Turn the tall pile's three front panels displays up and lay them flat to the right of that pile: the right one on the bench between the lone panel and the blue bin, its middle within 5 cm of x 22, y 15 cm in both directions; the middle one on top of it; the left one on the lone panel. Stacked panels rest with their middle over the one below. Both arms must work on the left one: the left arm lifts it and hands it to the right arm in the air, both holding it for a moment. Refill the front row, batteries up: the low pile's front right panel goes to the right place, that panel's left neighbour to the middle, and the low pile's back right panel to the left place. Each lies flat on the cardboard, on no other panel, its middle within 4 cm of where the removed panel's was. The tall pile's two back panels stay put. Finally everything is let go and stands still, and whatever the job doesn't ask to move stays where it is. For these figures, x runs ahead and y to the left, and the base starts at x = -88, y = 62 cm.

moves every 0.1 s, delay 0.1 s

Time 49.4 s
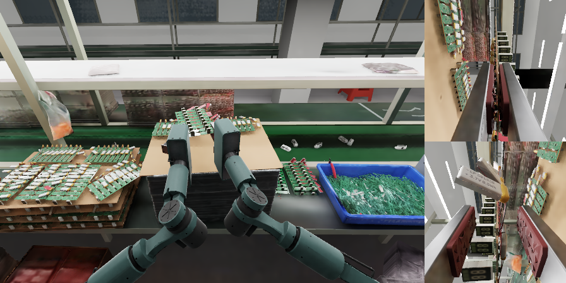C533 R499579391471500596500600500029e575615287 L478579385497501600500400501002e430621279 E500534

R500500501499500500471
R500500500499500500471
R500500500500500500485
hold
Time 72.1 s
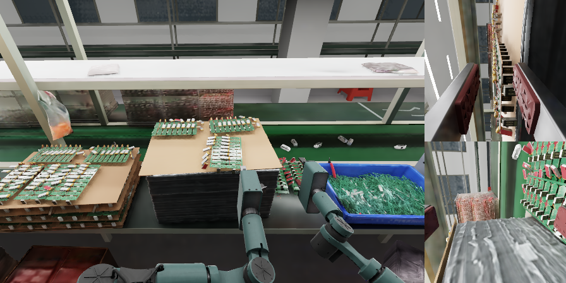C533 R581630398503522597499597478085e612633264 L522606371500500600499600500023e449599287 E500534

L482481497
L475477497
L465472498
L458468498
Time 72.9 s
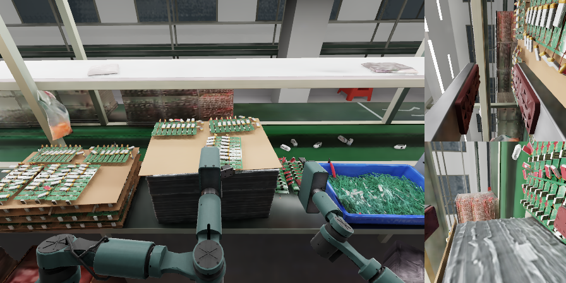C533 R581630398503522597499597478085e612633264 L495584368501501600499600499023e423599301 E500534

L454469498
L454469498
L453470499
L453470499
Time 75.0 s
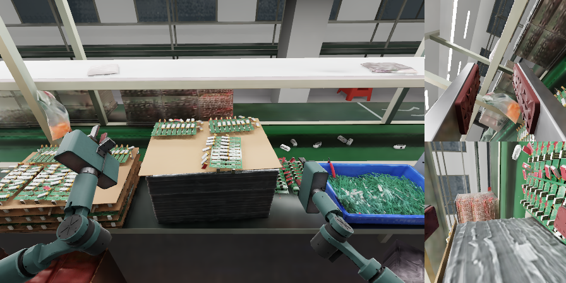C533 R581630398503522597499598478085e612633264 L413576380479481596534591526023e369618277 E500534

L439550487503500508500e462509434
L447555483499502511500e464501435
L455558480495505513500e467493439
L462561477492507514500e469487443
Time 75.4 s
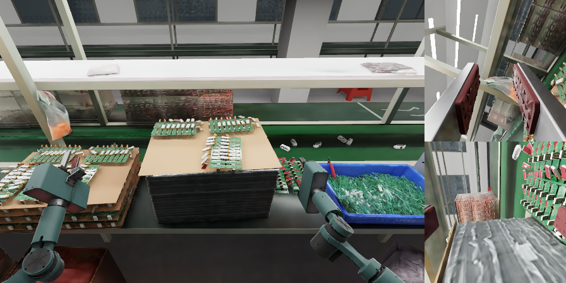C533 R581630398503522597499598478085e612633264 L389596374483474595524593529023e354621251 E500534

L466562475489507514500e473482449
L469560475487507513500e477480457
L473555476486506511500e481479465
L477546478488505510500e485481473
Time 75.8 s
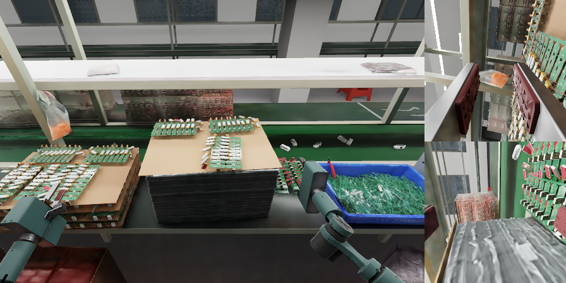C533 R581630398503522597499598478085e612633264 L375621365497488599508599512023e343614231 E500534

L482534482491504507500e489485481
L489520489494502504500e494491489
L496508496e498497496
L499502499
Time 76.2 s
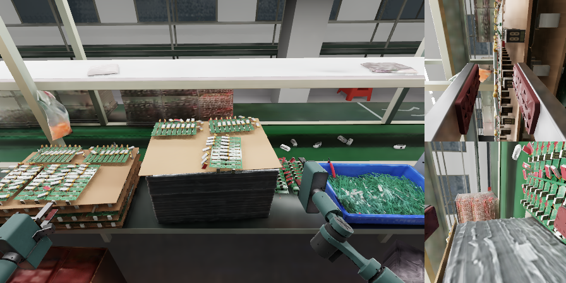C533 R581630398503522597499598478085e612633264 L369633359502499600500600501023e339609224 E500534

hold
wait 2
L500500506
L500500512
L501499515
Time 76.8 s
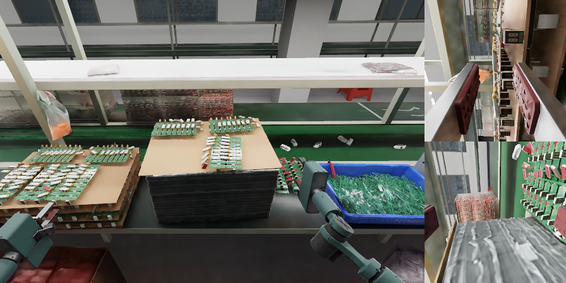C533 R581630398503522597499598478085e612633264 L369633360502500600500600500023e339609225 E500534

L501499515
L500499509
L500499509
L501500513
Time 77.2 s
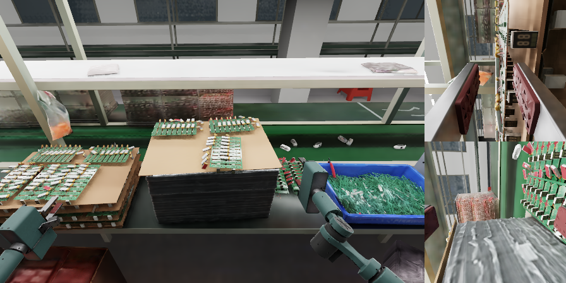C533 R581630398503522597499598478085e612633264 L369633365502499600500600501023e340611229 E500534

L501499515
L501499515
L500499514
L500499514
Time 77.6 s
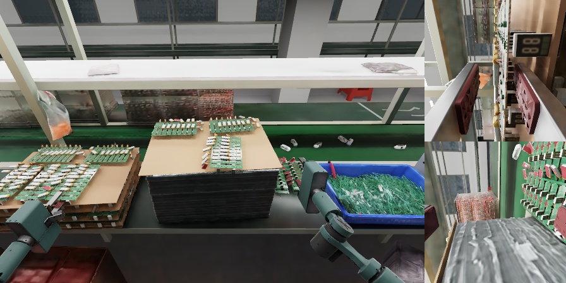C533 R581630398503522597499598478085e612633264 L369633371502499600500600501023e342613233 E500534

L500500509
L501500503500500500477
L500502500500500500477
L500503500500500500490
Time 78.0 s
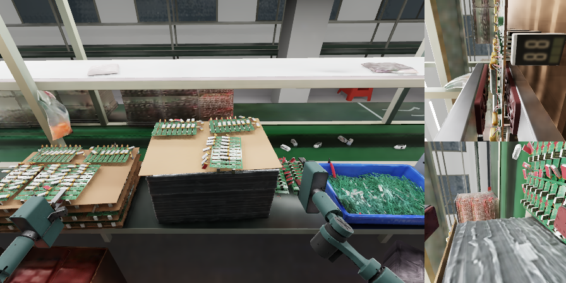C533 R581630398503522597499598478085e612633264 L369633374502500600500600500006e343614235 E500534

L500503500
L504496499
L507488498
L514482496
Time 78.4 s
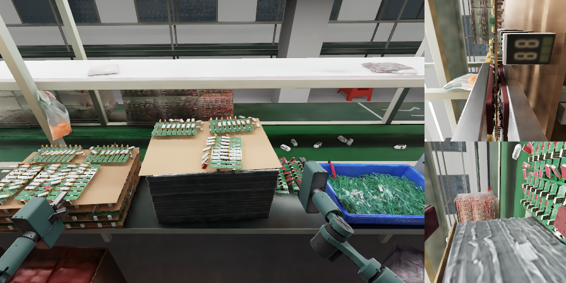C533 R581630398503522597499598478085e612633264 L370633373502500600499600500002e343615235 E500534

L520478494
L529474491
L535471490
L538471489
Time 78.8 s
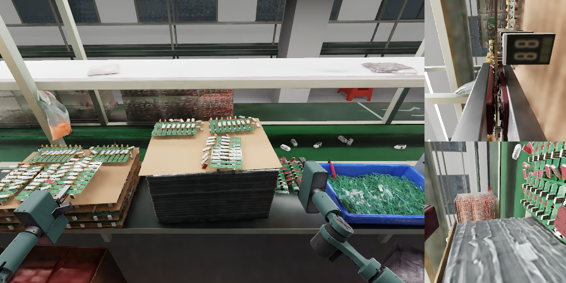C533 R581630398503522597499598478085e612633264 L380622371502500600498600500002e346618233 E500534

L538472488500499498499
L538472489
L539471489
L539471489
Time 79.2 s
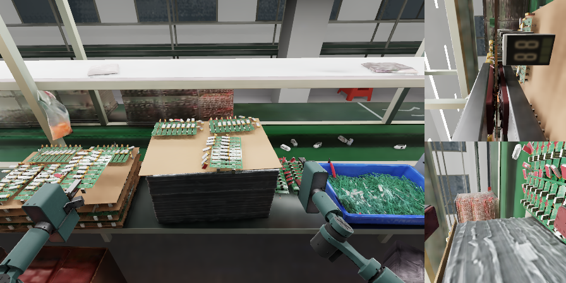C533 R581630398503522597499598478085e612633264 L396611366501500600499600500002e350620237 E500534

L539471489
L540471489
L540471489500499499499
L540471489
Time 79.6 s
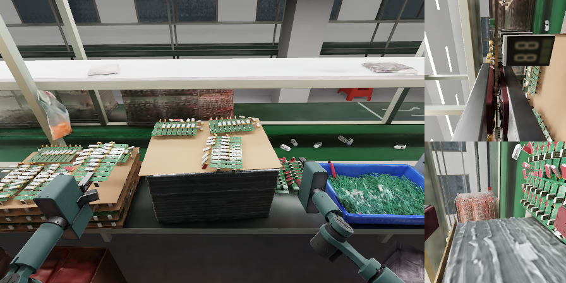C533 R581630398503522597499598478085e612633264 L412599361501501600499600499002e358625246 E500534

L541471488
L535475490
L530479492
L516488496
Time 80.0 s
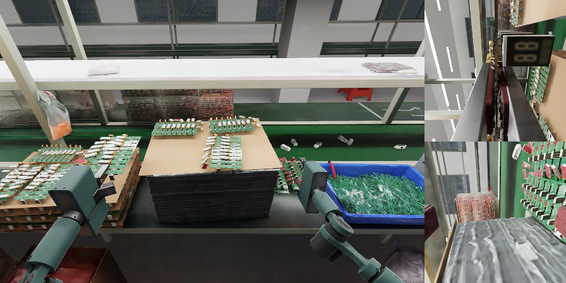C533 R581630398503522597499598478085e612633264 L428588356500501600500600499002e372630258 E500534

L505496499
hold
hold
hold
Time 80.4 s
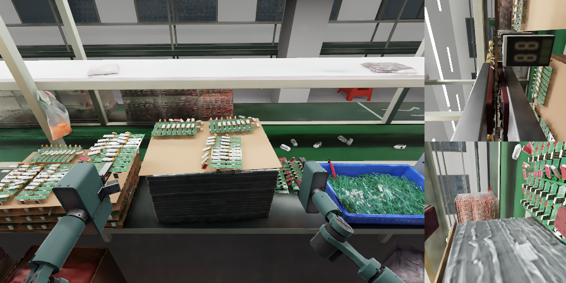C533 R581630398503522597499598478085e612633264 L430586356500501600500600499002e377630261 E500534

L504502502e504500503
L515509509499500500499e510500510
L529516518497501499499e518498519
L542520525497502498499e524496526
L551522528498502498499e530493531
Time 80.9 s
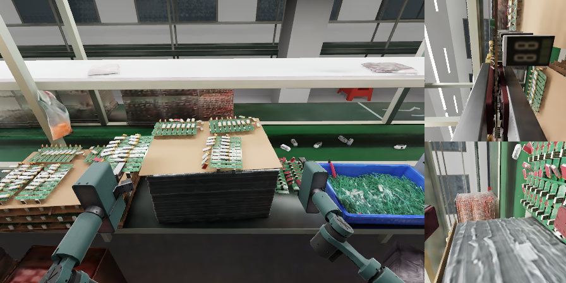C533 R581630398503522597499598478085e612633264 L439591361501503600501600497002e382630266 E500534

L555521529498501500499e534489534
L556518530e537485535
L555513529e538482533
L550507526502500501499e536481529
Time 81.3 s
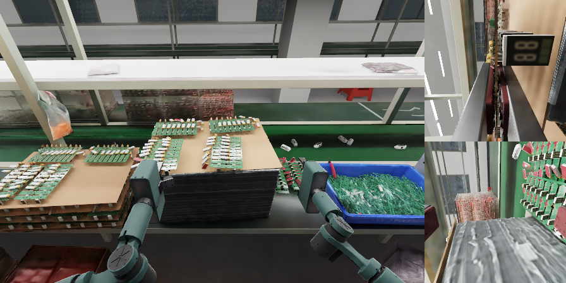C533 R581630398503522597499597478085e612633264 L461601373502506600502600494002e396625279 E500534

L542501522504499502499e533480525
L533497518504499502499e528481520
L524496514503499501499e521485515
L514497508e513491509
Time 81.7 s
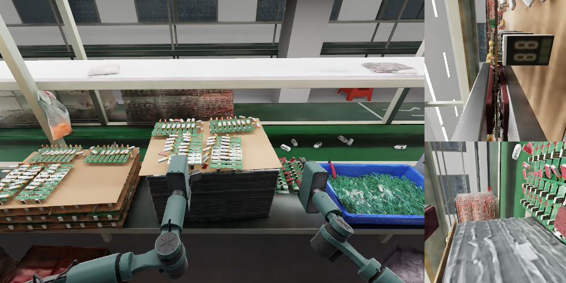C533 R581630398503522597499597478085e612633264 L477602382501502600500600498002e408618288 E500534

L505498503e505496503
hold
hold
hold
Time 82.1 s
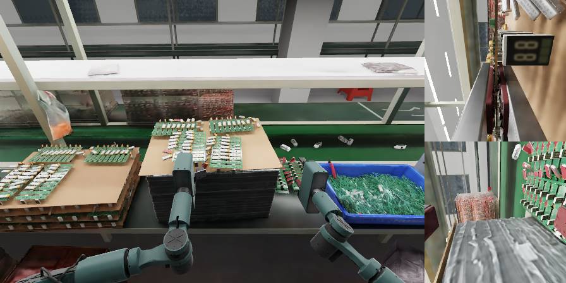C533 R581630398503522597499597478085e612633264 L480602383500501600500600499002e411616290 E500534

hold
L500506500
L500512500501500500499
L500514500
L500512500
L500508500
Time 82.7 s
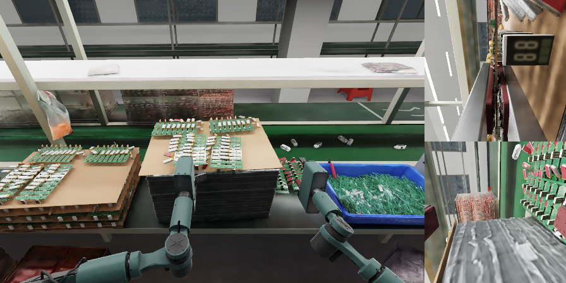C533 R581630398503522597499597478085e612633264 L480606383500500600500600500002e410617289 E500534

L500507500
L500503500500499501522
L500499500500499501522
L500498500500500500512
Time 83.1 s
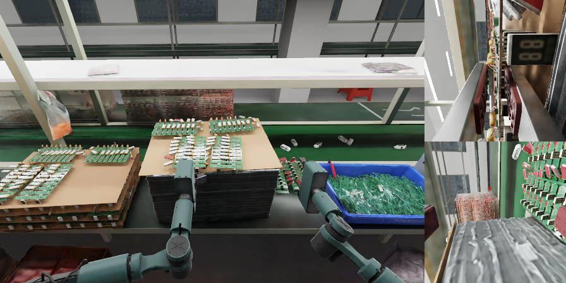C533 R581630398503522597499597478085e612633264 L480607383500500600500600500017e411617289 E500534

hold
L500500494
L500500488
L500501486
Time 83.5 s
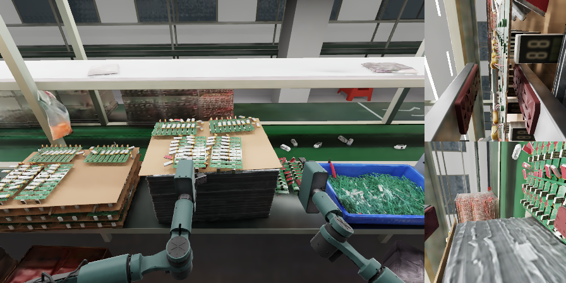C533 R581630398503522597499597478085e612633264 L480606382500499600500600501024e411618288 E500534

L500501486
L500501486
L499501486
L500501485
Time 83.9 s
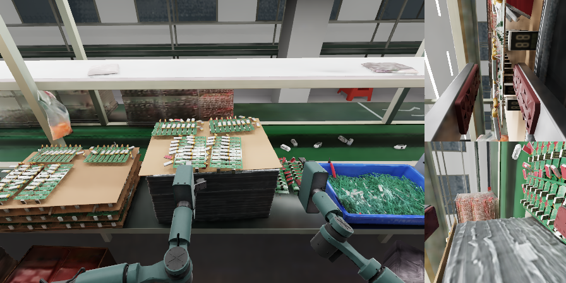C533 R581630398503522597499597478085e612633264 L480606376500499600500600501024e410620286 E500534

L500501491
L499494494
L498487492
L493477492
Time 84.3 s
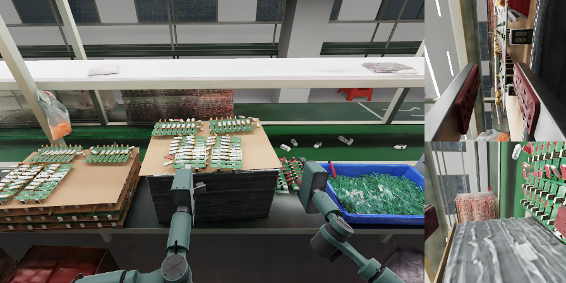C533 R581630398503522597499597478085e612633264 L480605372500499600499600501024e409621285 E500534

L487470494
L478462502495495501540
L472457509490490503540
L471456514489489503540
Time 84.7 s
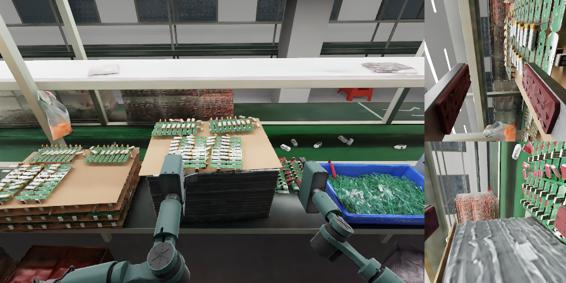C533 R581630398503522597499597478085e612633264 L472591371494505600497600495046e410617289 E500534

L470458517489489503530
L469459520488489502514
L468459522488490501500
L468460523489490501500
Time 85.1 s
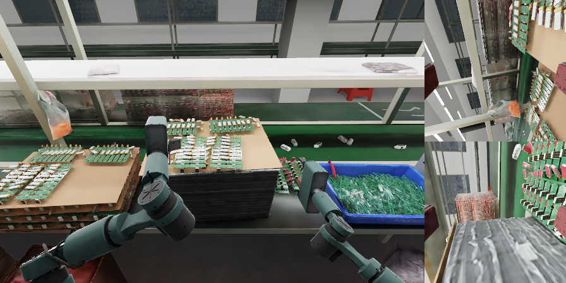C533 R581630398503522597499597478085e612633264 L459574379478521595494597477085e418604299 E500534

L468461524489490501500
L473466520489490500500
L477471517489490500500
L488484509493494500500
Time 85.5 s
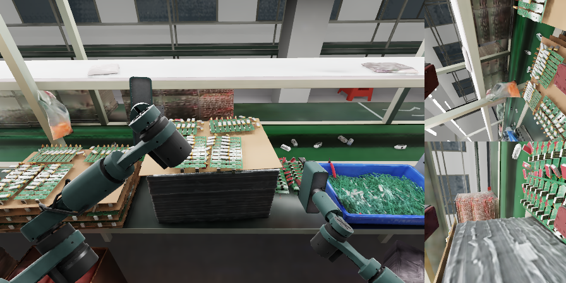C533 R581630398503522597499597478085e612633264 L446560388463537586498592460085e422586308 E500534

L498494502
hold
hold
hold
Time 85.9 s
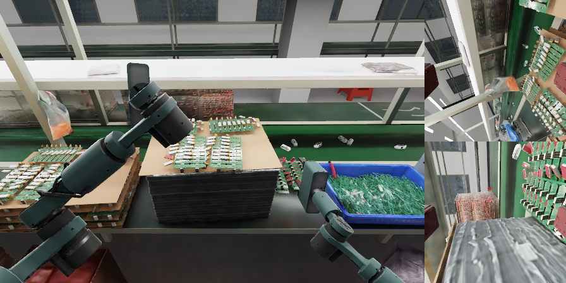C533 R581630398503522597499597478085e612633264 L444557390460540583499590457085e424580310 E500534

L496505505e496504500
L486516516501500499500e487512500
L473532528e476521499
L460549537501498499500e466529496
L449562540e459534492
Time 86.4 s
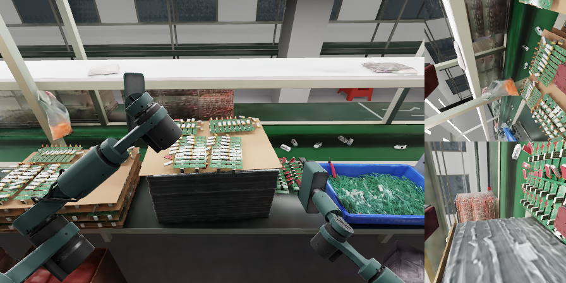C533 R581630398503522597499597478085e612633264 L436566398461539583501591458085e417586309 E500534

L441573538e454537487
L436580532e452538481
L435581522e453535477
L438577513498500501500e456530475
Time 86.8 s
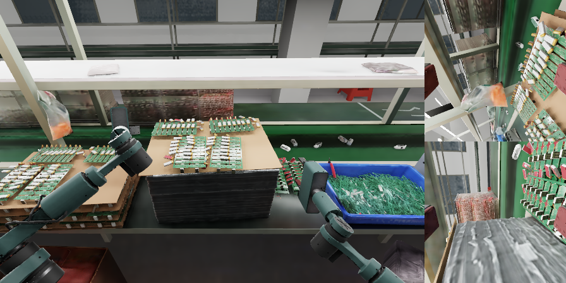C533 R581630398503522597499597478085e612633264 L413596413461539583502591459085e399600303 E500534

L446568505498501502500e463524476
L459553500498501501500e471518479
L475532498e483510487
L490512499e493504495
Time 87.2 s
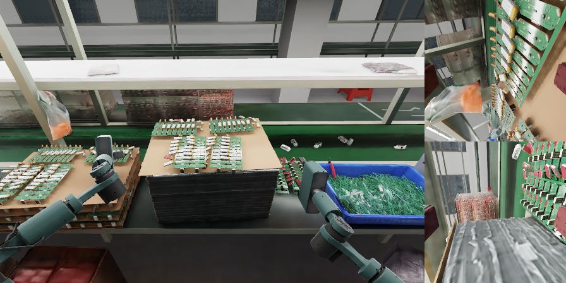C533 R581630398503522597499597478085e612633264 L392621415460541582501590456085e385609295 E500534

L498502500
hold
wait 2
L498505504
L497509508500501501500
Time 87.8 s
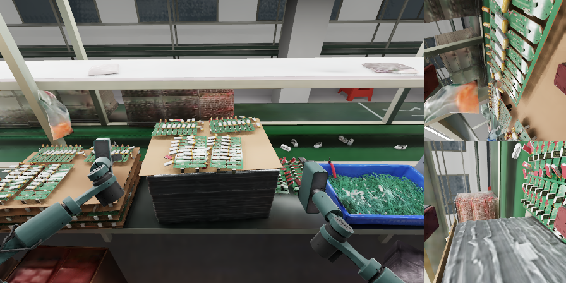C533 R581630398503522597499597478085e612633264 L391623415461541583500590456085e384610294 E500534

L496510509
L496509508
L495505509
L495502512
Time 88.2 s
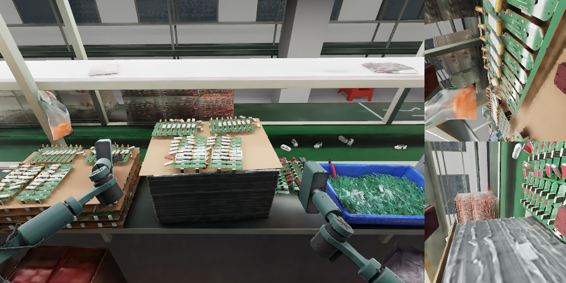C533 R581630398503522597499597478085e612633264 L389627419461540583499590456085e385609295 E500534

L495500513
L495499513
L494499513
L497500508500500500466
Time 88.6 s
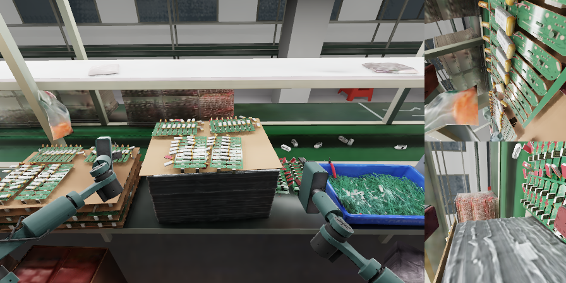C533 R581630398503522597499597478085e612633264 L387627424461540583499590456085e386607297 E500534

L499499502500500500466
L500500500500500500479
L500500500500500500495
hold
